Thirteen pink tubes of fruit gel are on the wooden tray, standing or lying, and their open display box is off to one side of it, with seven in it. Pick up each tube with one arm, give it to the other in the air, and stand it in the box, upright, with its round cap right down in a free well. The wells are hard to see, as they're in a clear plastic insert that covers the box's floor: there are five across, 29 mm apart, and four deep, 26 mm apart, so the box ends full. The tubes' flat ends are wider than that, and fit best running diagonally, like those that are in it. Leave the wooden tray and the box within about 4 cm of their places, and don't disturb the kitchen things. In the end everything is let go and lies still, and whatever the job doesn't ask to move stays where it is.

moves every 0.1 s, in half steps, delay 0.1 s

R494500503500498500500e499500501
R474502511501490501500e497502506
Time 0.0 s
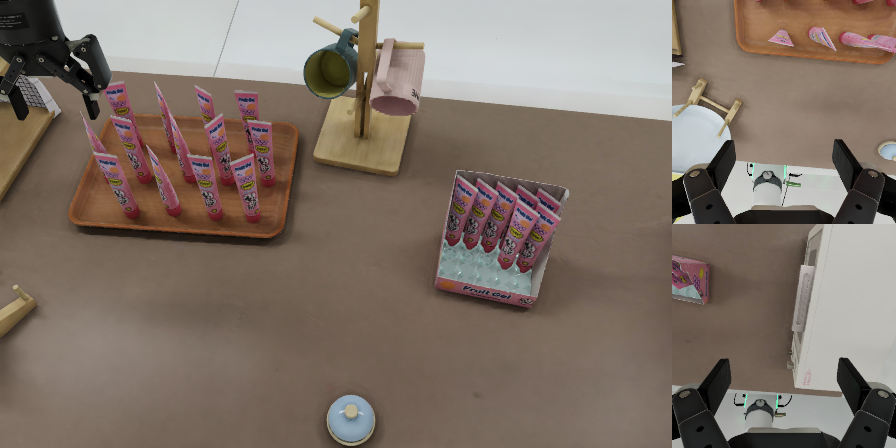C555 R631616364502600494600498498088e609577255 L412641386500598480600501500087e399577282

R443506524500478503500e494504513
R407510537500462506500e488506522
R371512550502448507500e482508532
R339514559502438510500e474512541
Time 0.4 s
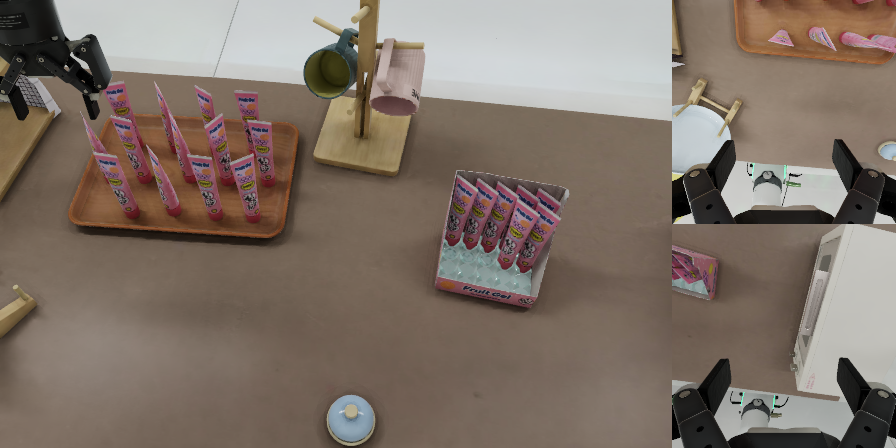C555 R623617366502600494600498509088e608577256 L412641386500598480600501500087e399577282

R310512560502428510500e465514547
R287512553502422510500e454516550
R270510542503418508500e443518548
R259508527503414508500e433520542
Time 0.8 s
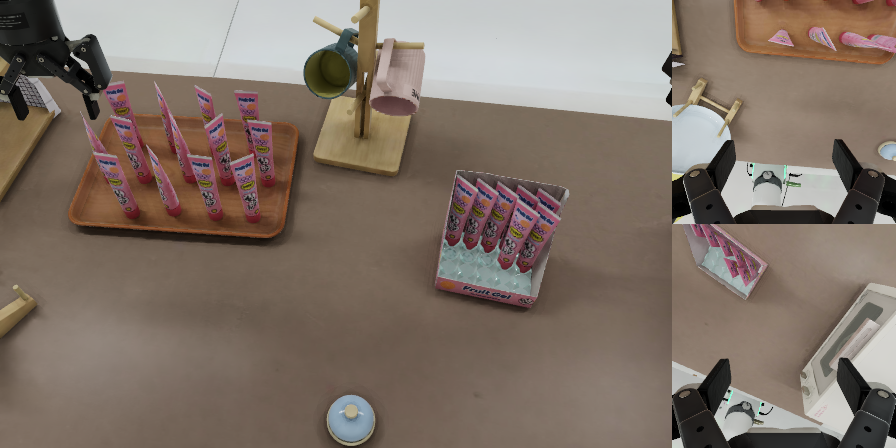C555 R595620372501600494590502543088e603578261 L412641386500598480600501500087e399577282

R256506511505414507500e424520533
R260502493506414505500e421520525
R271500479506418505500e420520517
R287496466506424503500e424520509
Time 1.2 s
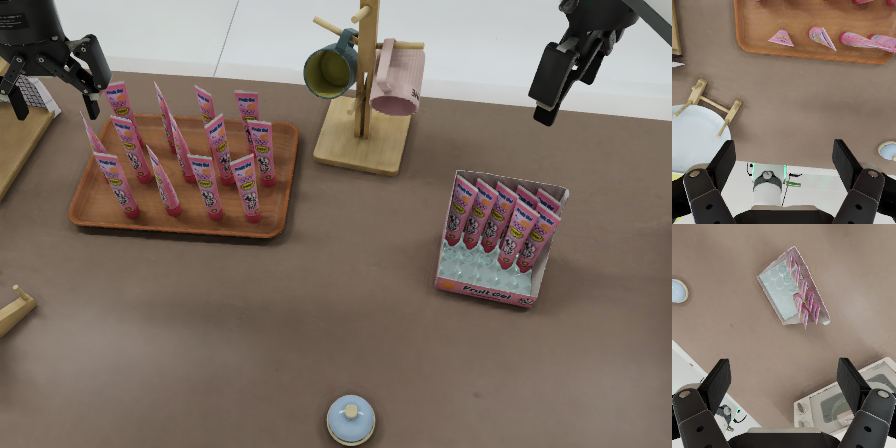C555 R557622371501600496563503578088e593581264 L412641386500598480600501500087e399577282

R311494461506432503500e429518503
R342492462506442503500e439516499
R377492469504454504500e450514498
R418492483504468504500e466510499
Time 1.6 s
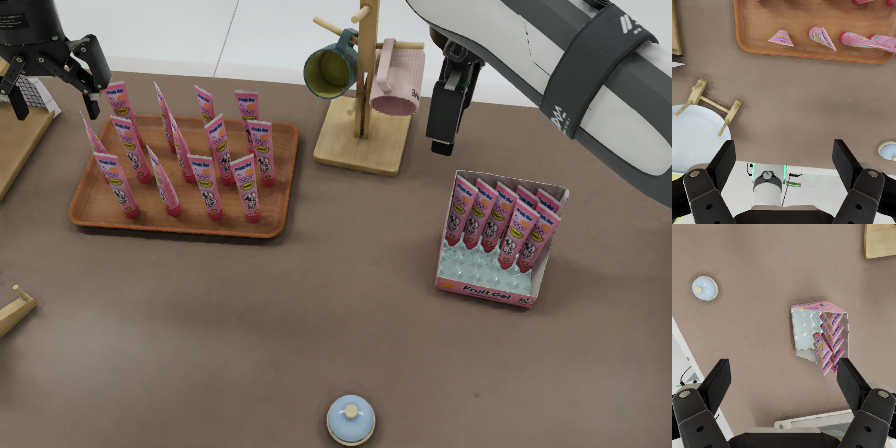C555 R528623363502600498533501594088e583582264 L412641386500598480600501500087e399577282

R457492496502480504500e480508501
R482492505502490504500
R495492509500494506500
R495492509500496506500
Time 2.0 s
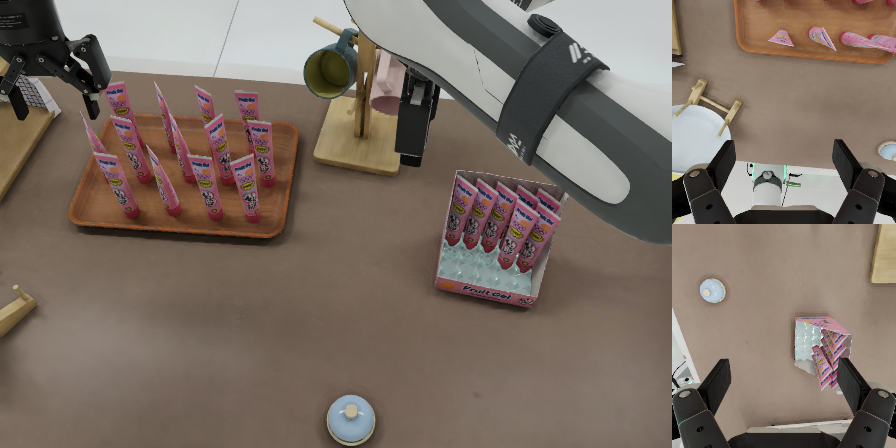C555 R521623361502600500524500597088e580583263 L412641386500598480600501500087e399577282

R493492507
R492492506
R493494505
R494496503
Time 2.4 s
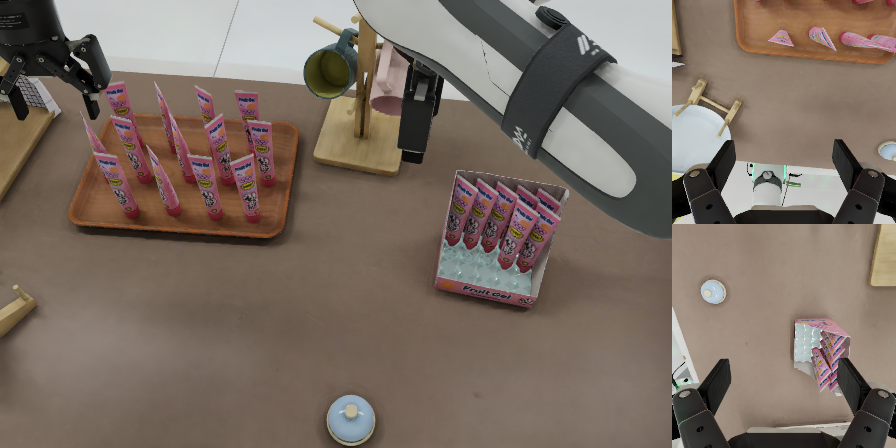C555 R521622362500600500523500597088e580583263 L412641386500598480600501500087e399577282

R494500503
R496502502
hold
hold
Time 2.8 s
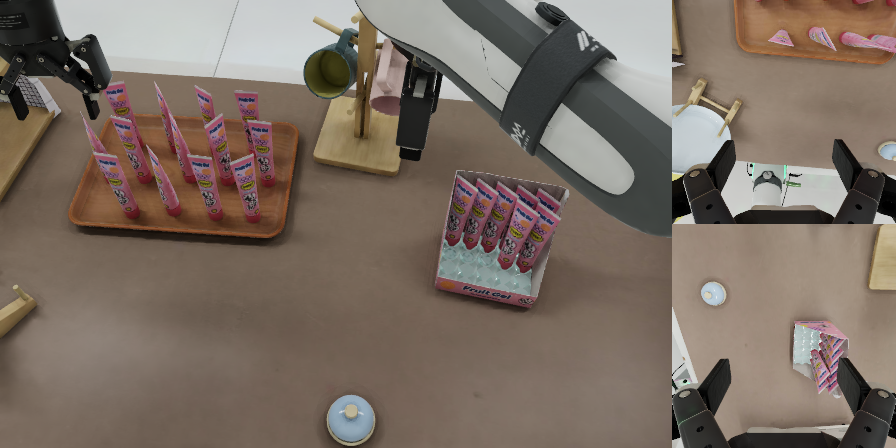C555 R520622362500600500523500597088e580584264 L412641386500598480600501500087e399577282

hold
hold
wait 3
L513508501506498503470
L523518502512496505470
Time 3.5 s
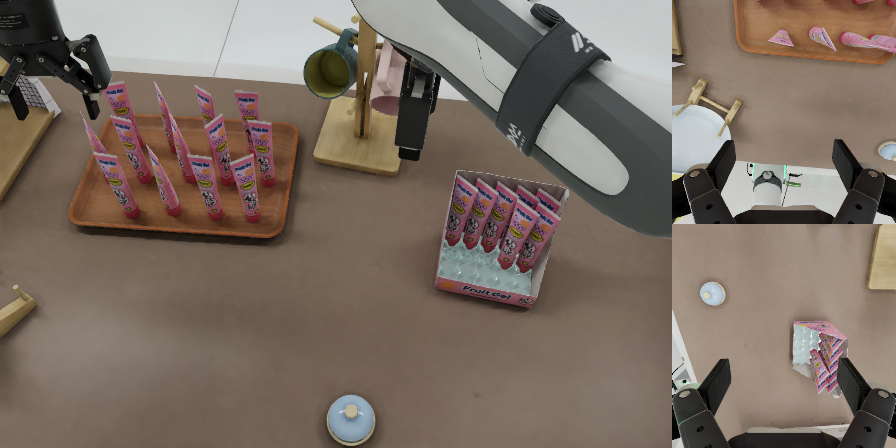C555 R520622362500600500523500597088e580584264 L412641386500598480600500500086e399577281

L547536502523492510472
L563548495532488515490
L556542486531490517500
L556540477535490515500
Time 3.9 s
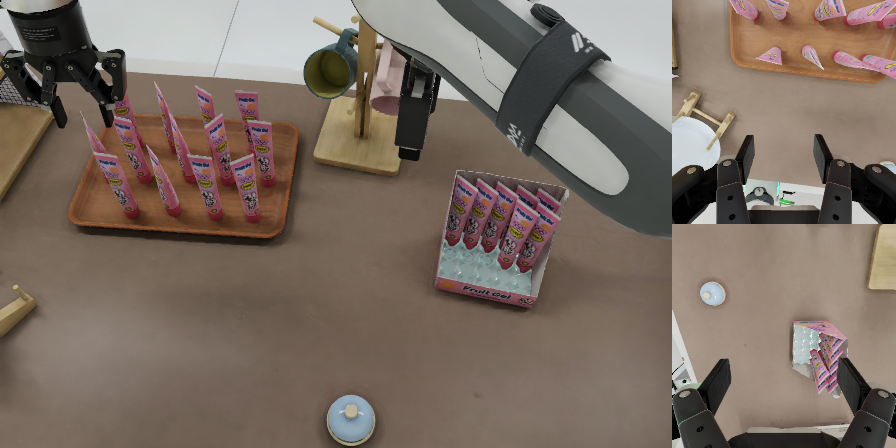C555 R520622362500600500523500597088e580584264 L420647389497599489600504504057e399577279

L554542479538488515500
L543536480536488514500
L549542479536488514500
L553544483539488514500
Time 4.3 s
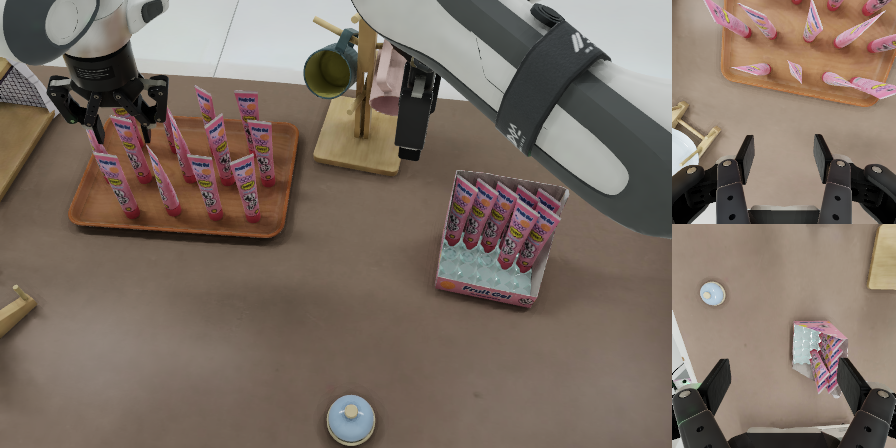C555 R520622362500600500523500597088e580584264 L430653389490599505599510510057e400576272

L546538485536490511500
L552542485537490512500
L555542487540488512500
L548536489537490510500
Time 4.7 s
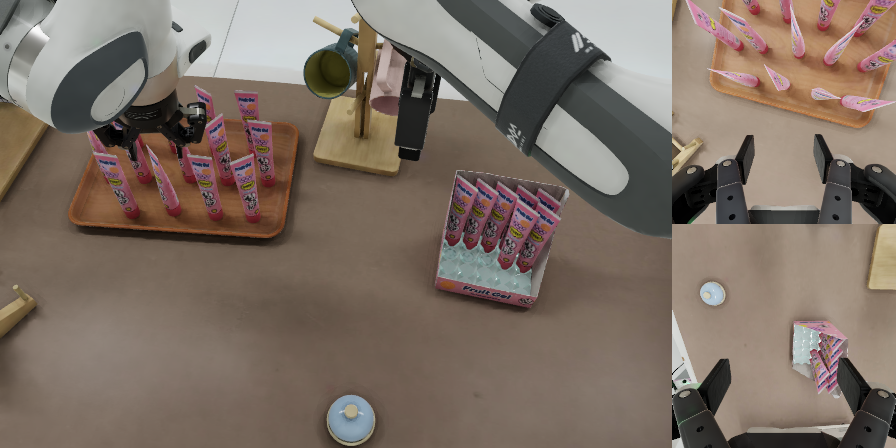C555 R520622362500600500523500597088e580584264 L439661389483596522598513517057e400575267

L553538489539490508500
L555540490541490508500
L548532492537490507500
L553538492537490507500
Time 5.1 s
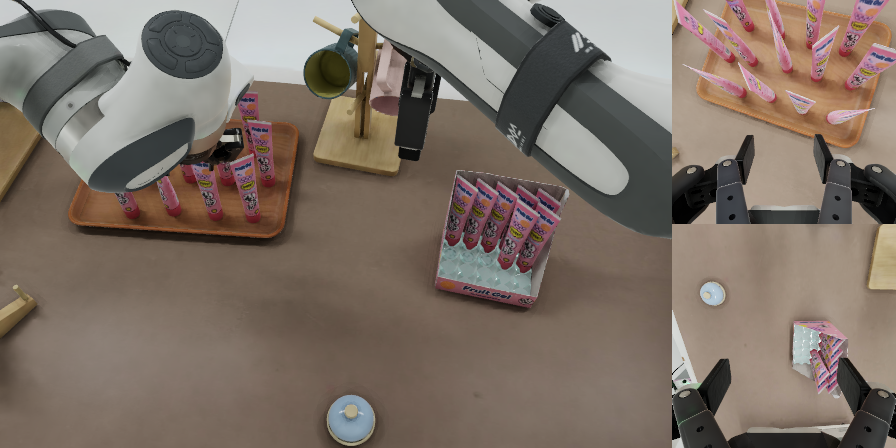C555 R520622362500600500523500597088e580584264 L448667389477589538596514525057e402575266

L557542500540490507500
L551540506536492505500
L560550508536492503500
L566556511538492502500
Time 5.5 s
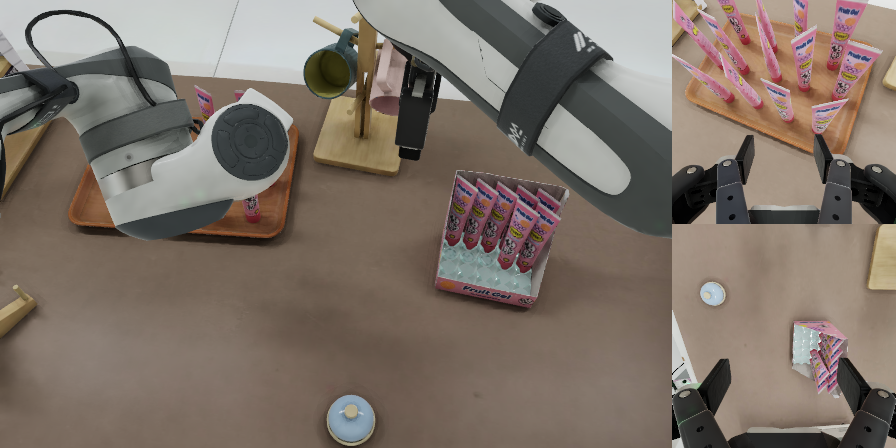C555 R520622362500600500523500597088e580584264 L457673387471579554594513532057e405576268

L557548514534494501500
L549560515538494502500
L536560522541492502500
L527546521533492503500
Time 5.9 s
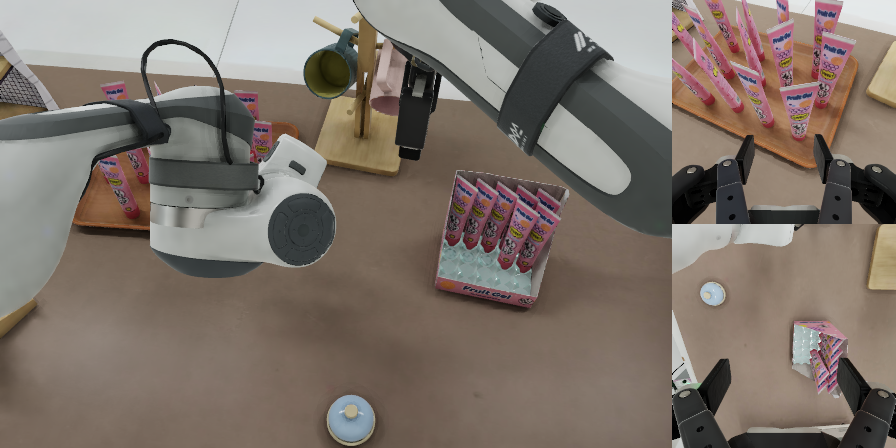C555 R520622362500600500523500597088e580584264 L464680388469569565593508535057e409577273

L518548522528494501500
L511540526526496502500
L506536529527496500500
L507528525520496499500
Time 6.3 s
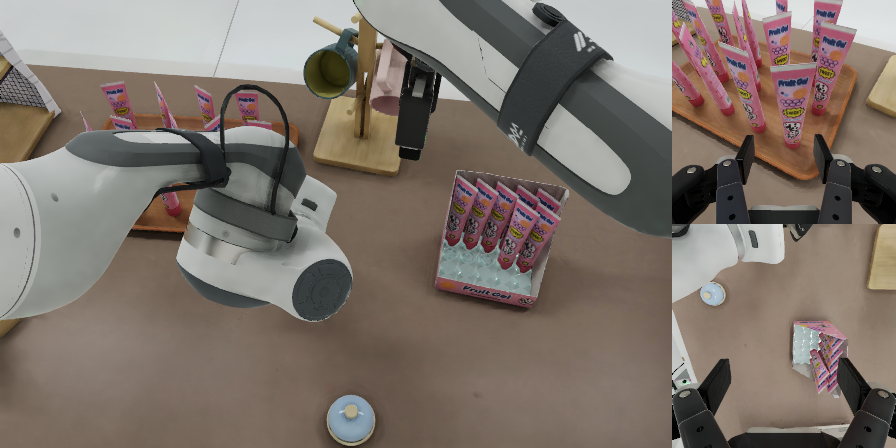C555 R520622362500600500523500597088e580584264 L465689390466556575592504540057e413580282

L508524521514498499500
L508516521508500500500
L507512522508500500500
L507510522508500500500
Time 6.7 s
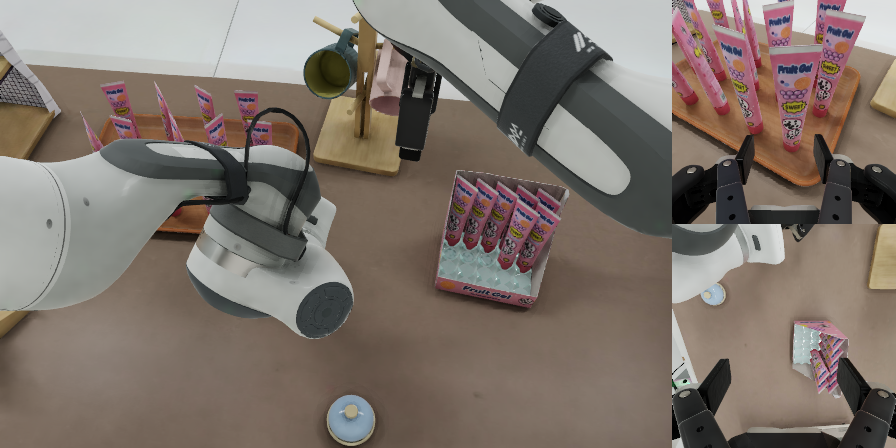C555 R520622362500600500523500597088e580584264 L465693391465553577591502541057e415581287

L505510521507500498500
L504514522506500500500
L503514524
L502512521
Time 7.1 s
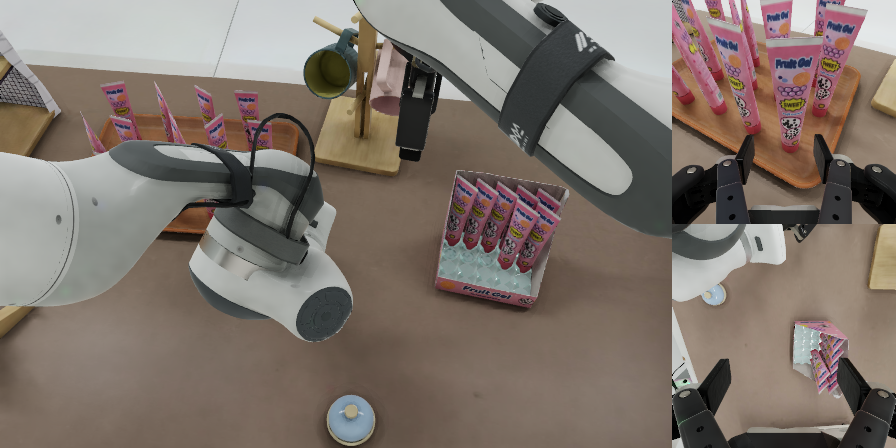C555 R520622362500600500523500597088e580584264 L465695392465552578592501540057e416582289

L504508520
L505502518
L506498517
L505496515
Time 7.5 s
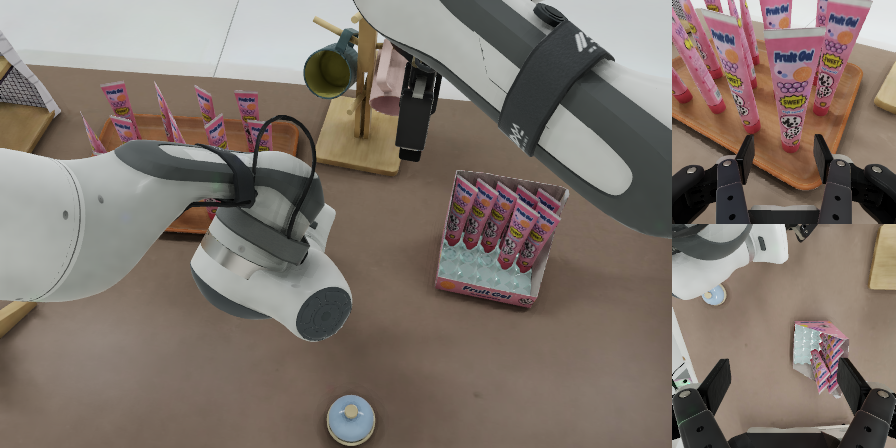C555 R520622362500600500523500597088e580584264 L465697393465552578591502540057e416583291

L505500513
L503502508
L502502504
hold
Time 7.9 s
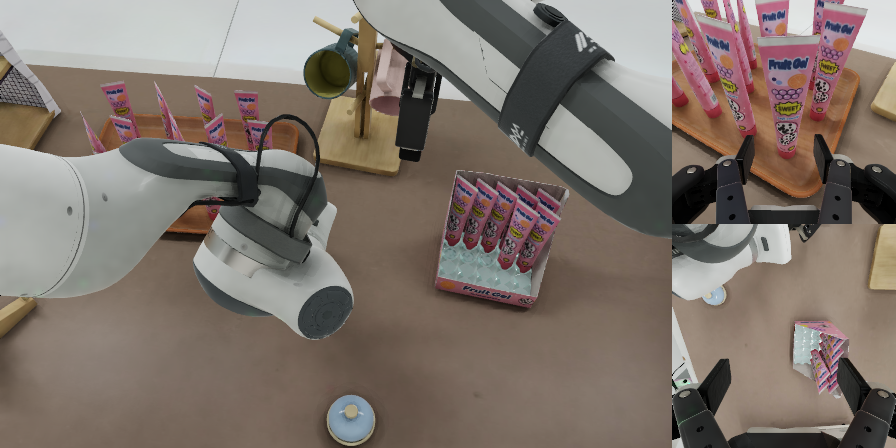C555 R520622362500600500523500597088e580584264 L465696395465550579591500541057e416583292

hold
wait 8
L493504510
L487510520
L483516531
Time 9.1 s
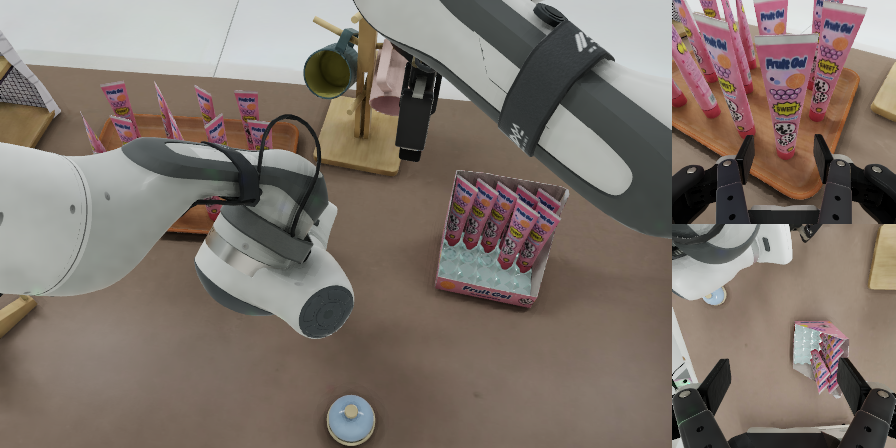C555 R520622362500600500523500597088e580584264 L465697395465550579591500541057e417584292

L485522532
L491526527
L497528524
L500528524
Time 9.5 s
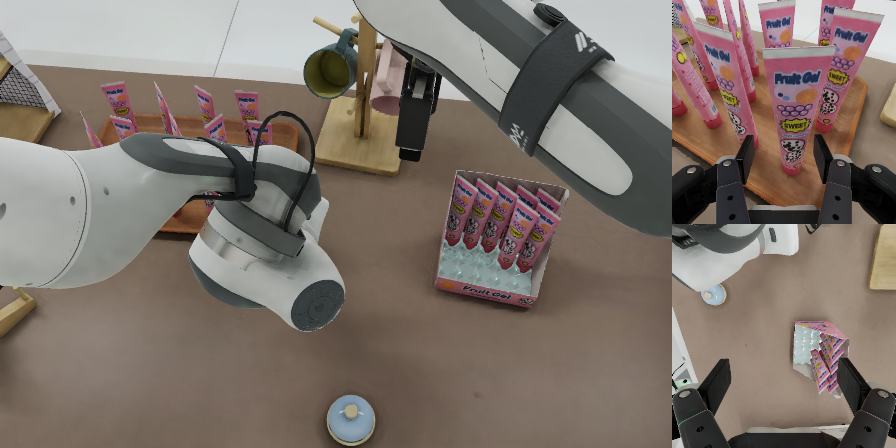C555 R520622362500600500523500597088e580584264 L462697399464548580591501541057e416584294

L500526524496500496500
L501522520496500496500
L501522520496500496500
L501522520496502496500
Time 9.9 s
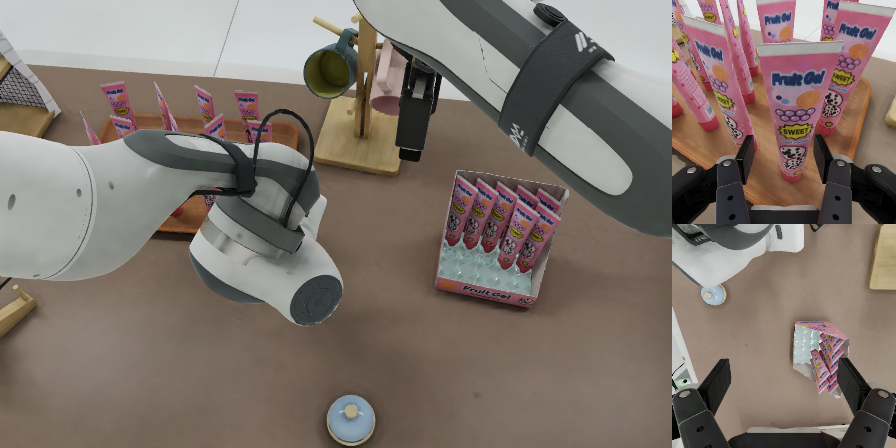C555 R520622362500600500523500597088e580584264 L461699401463548580591501542057e417585296

L499522518496502496500
L499520516496502496500
L502518513496502496500
L505516510496502496500
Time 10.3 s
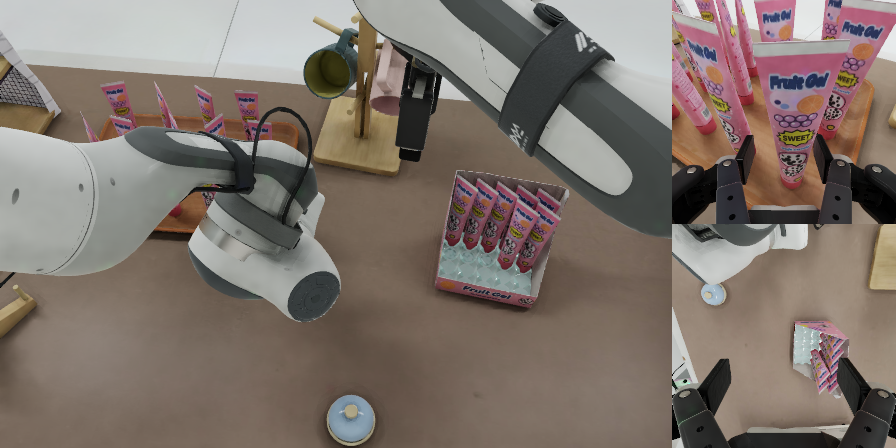C555 R520622362500600500523500597088e580584264 L460699403463548580591501541057e417586297

L505514507496502496476
L506514505496502496476
L506514505496502496478
L503514506497500497495
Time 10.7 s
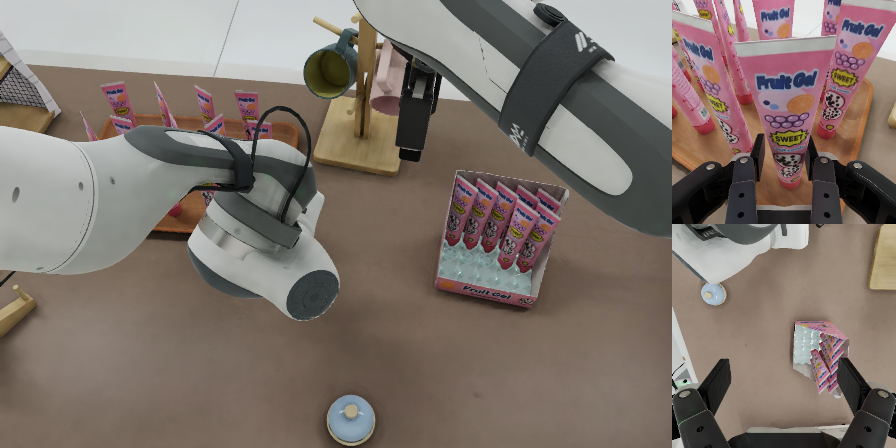C555 R520622362500600500523500597088e580584264 L460700403464549579591501541036e417586297

L502510504
L503506503
L506502500
L504498498
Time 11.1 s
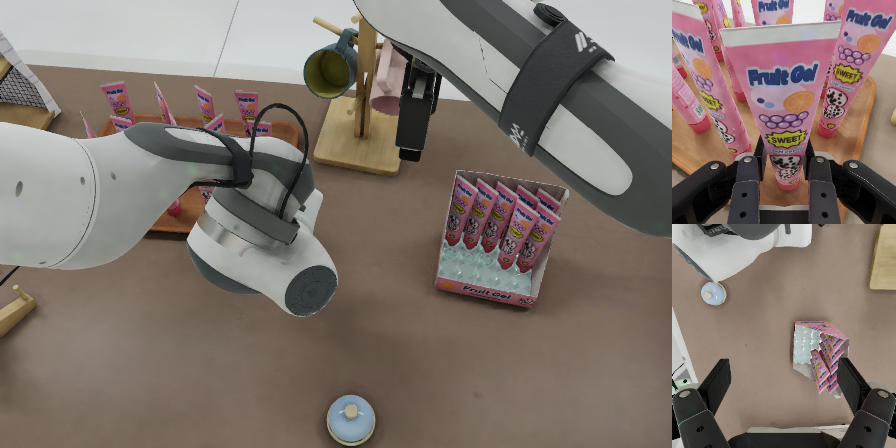C555 R520622362500600500523500597088e580584264 L460702404464550579591500541033e417587299

L503496497
L500496497
L497496497
L496496499500500500466
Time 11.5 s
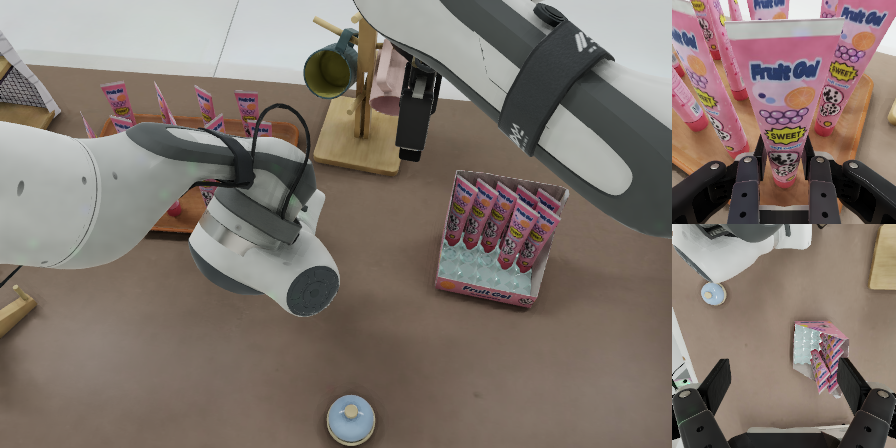C555 R520622362500600500523500597088e580584264 L461702404465550579591500541033e417587299

L496496499500500500466
L497496497500500500468
L497496497500500500472
L500496497500500500472
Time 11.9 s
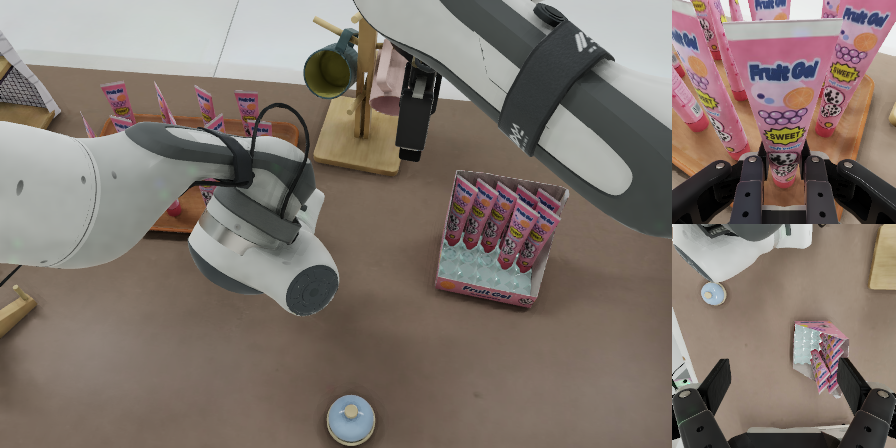C555 R520622362500600500523500597088e580584264 L461702404465550579591500541027e417587299

L500496497500500500472
L500498497
L497498497
L497498497
L497498497
L498496496
L498496496
L498496496
L498496496
L498496496
L498496496
L498498496
L497498494
L497500494
L498502496
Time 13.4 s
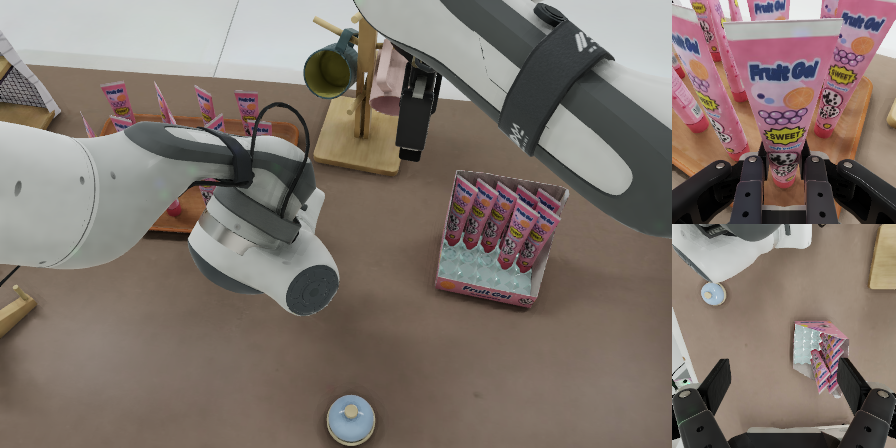C555 R520622362500600500523500597088e580584264 L461701404465550579591500541027e417587299

L498502496
hold
hold
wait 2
R500504500501506499460 L501492499
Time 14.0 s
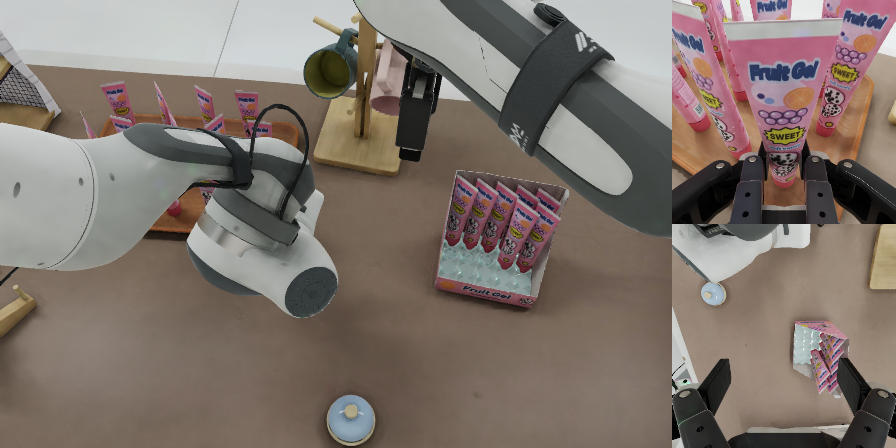C555 R520622362500600500523500597088e580584264 L461701404465550579591500541027e416587298

R500508500501514499460 L500484500
R500512500500518497460 L507456493500504500490
R501514499500520500460 L511432485499510501490
R500512500500514500475 L526420472497518503490
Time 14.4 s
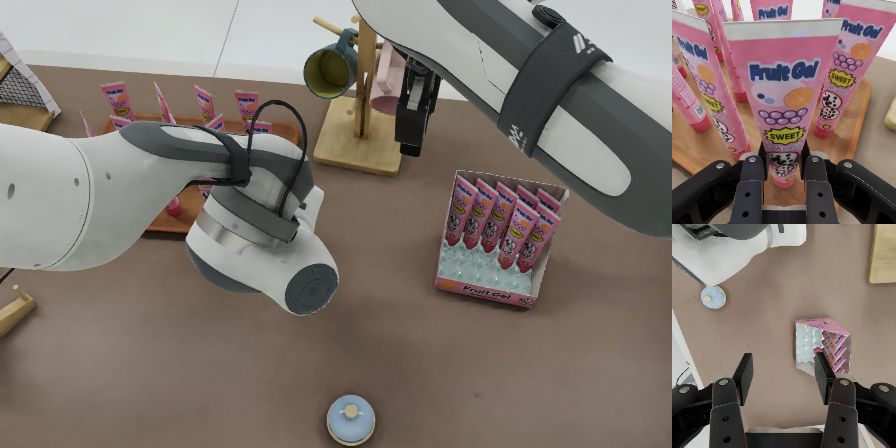C555 R520622362500600500529500596051e580584264 L462699404466551579591499541027e416585296

R500510500500508500483 L538416461497524503490
R500506497500502500494 L542424457496526504490
R499504499 L549438452497526506490
L557450452497526506490
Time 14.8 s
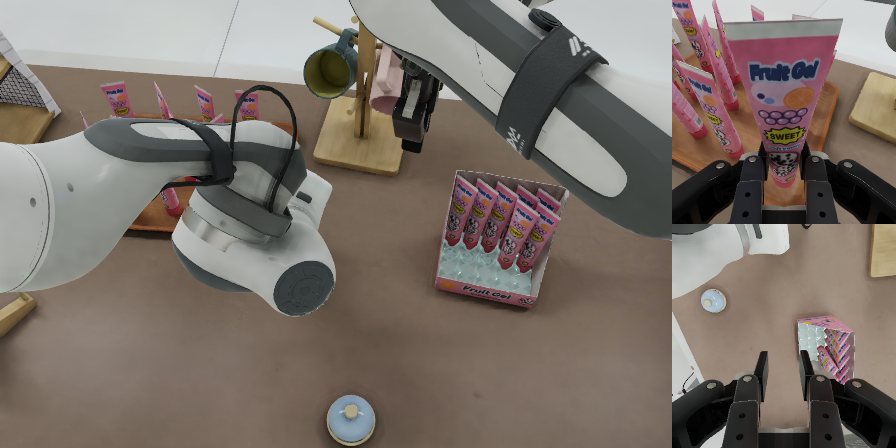C555 R521623362500600499534501594030e580584264 L468687399475552582595498531027e413581287

L566458451497526506490
L552470463497520506490
L554468465497520506490
L556466465497520506490
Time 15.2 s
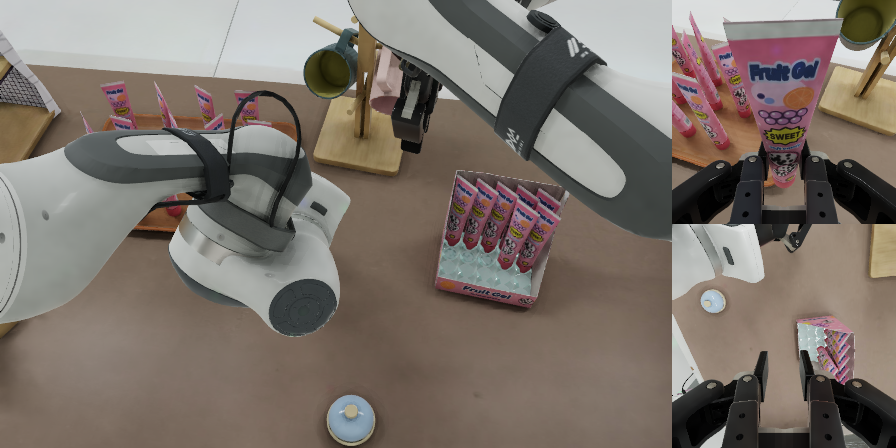C555 R520624362500600499533500594030e580584264 L478681392485552584598498519027e412578279

L566462460497524506490
R504498498 L552466469500520506490
R504498498 L554464468500520506490
R504498498 L559462465500520506490
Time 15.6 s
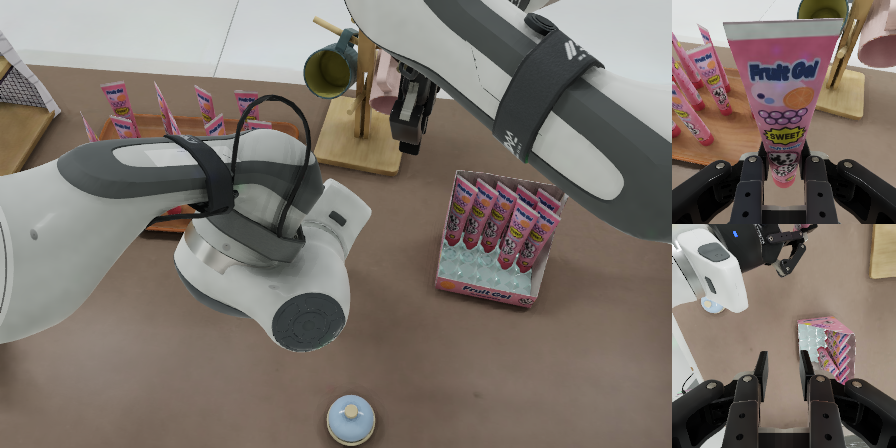C555 R520624362500600500533500594030e580583263 L487677386493553585600498509027e411578275

L567460458500524506490
L555464469500520506490
L558460469502520504490
L561460469502522504490
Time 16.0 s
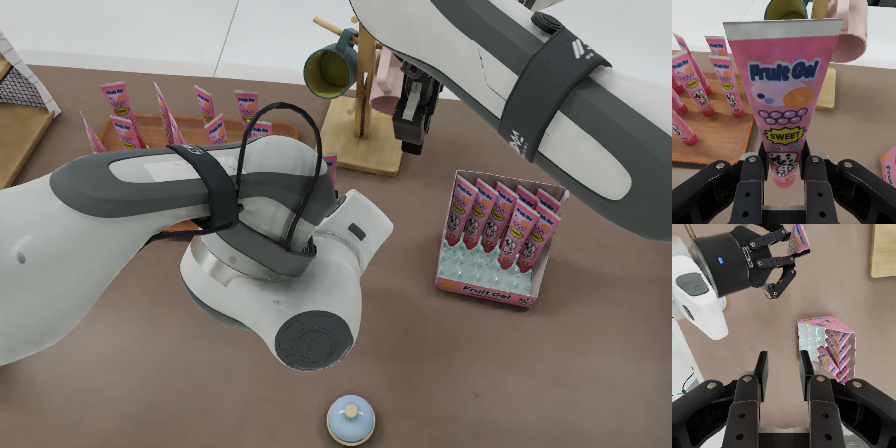C555 R521624362500600500533500594030e580583263 L496672380502553585600499499027e411577271

L570456464502524504490
L558462475502520504490
L562458473503520506490
L568456473503520506490
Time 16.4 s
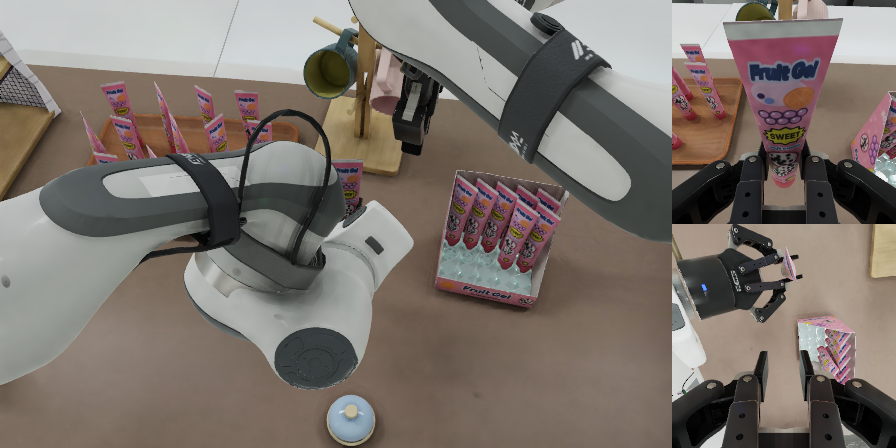C555 R521624362500600500533500594030e580583263 L504668374510552585599499488027e410576268

L574456472503522506490
L567458477503520503490
L557460482503520503490
L548462489503518503490
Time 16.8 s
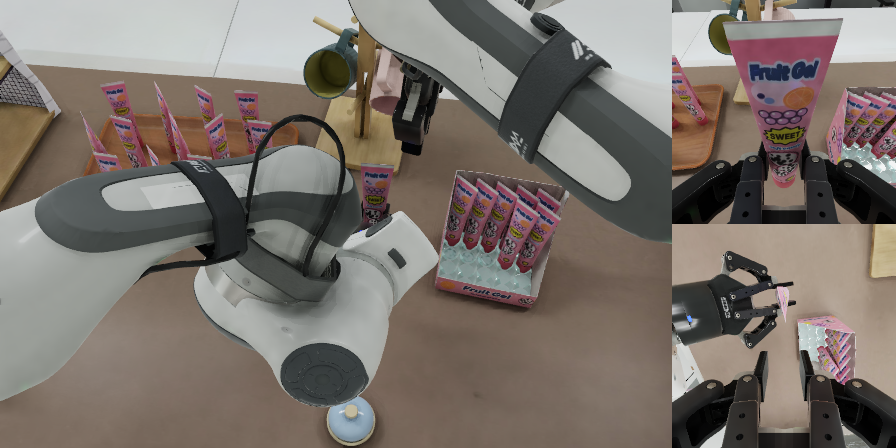C555 R521624362500600500533500594030e580583263 L513663368518551584598499479027e410576266

L539464492504516504490
L535466497504514504490
L531468498504512504490
L528472501504512504490
